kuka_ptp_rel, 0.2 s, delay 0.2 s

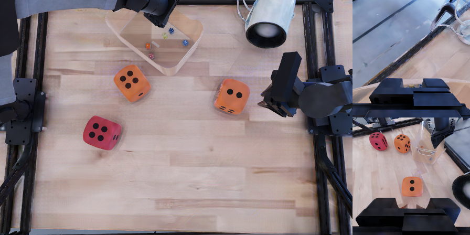R joints 9 57 33 -29 22 28, -8 -226 115, 24 62 -74, 93 -38 -2, 24. L joints 34 128 94 -26 -9 -14, 268 36 33, 39 -36 -85, -69 -73 -1, 11. Camera -118 1 695, 12 1 -99, -3 -100 -1

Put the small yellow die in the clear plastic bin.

R: PTP_REL {A1 -0.14, A2 0.03, A3 -0.16, A4 0.22, A5 -0.07, A6 -0.11}
R: GRIP(24.6)
L: PTP_REL {A1 -0.01, A2 0.07, A3 -0.37, A4 0.35, A5 0.00, A6 0.00}
L: GRIP(6.4)
